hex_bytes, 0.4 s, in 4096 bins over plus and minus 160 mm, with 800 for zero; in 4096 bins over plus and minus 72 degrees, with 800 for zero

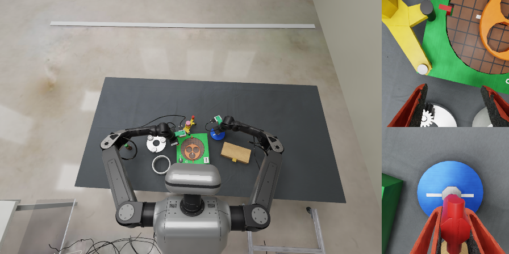R 196 1149 422, -6 98 18, 92 -2 38, 22. L -102 1111 346, 25 97 7, 27 0 -96, 59. Camera 1225, 0 93 37, 100 0 0

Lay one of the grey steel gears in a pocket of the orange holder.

800800800800800800FE84075FC8BA843794708659
